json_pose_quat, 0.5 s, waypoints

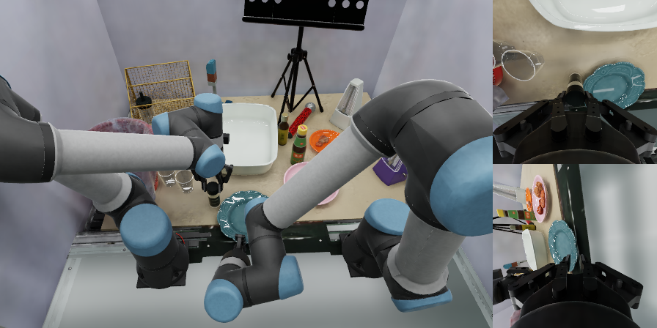R 8 74 64, 72 -14 -68, -67 13 -73, 22. L 208 159 99, -26 4 -97, -15 -99 0, 38. Camera -386 72 867, 67 -3 -75, -5 -100 -1
{"right": {"position": [0.008, 0.074, 0.064], "rotation": [0.253, -0.584, 0.708, -0.307], "gripper": 0.022}, "left": {"position": [0.208, 0.159, 0.099], "rotation": [0.012, -0.989, 0.076, 0.130], "gripper": 0.038}}

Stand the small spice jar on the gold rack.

{"left": {"position": [0.234, 0.173, 0.160], "rotation": [0.011, -0.989, 0.076, 0.129], "gripper": 0.000}}
